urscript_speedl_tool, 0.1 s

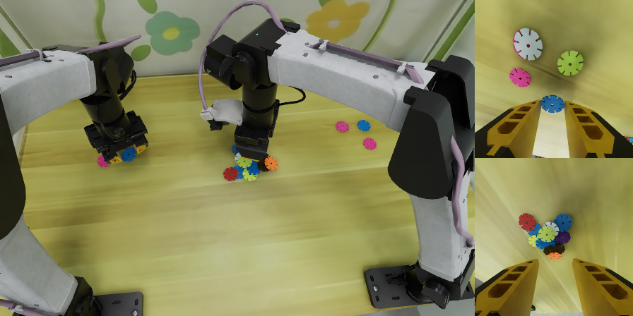R 64 551 309, 5 100 -7, 25 6 97, 45. L -208 587 298, -1 100 -6, 86 4 51, 32. Camera 621, 4 90 44, 100 -5 0

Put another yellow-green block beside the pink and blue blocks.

speedl(in_tool([-0.008, -0.003, 0.019, 0.03, -0.04, 0.02]), a=5) # right
rq_move(129) # right
speedl(in_tool([-0.001, 0.003, 0.001, 0.02, 0.04, -0.01]), a=5) # left
rq_move(185) # left
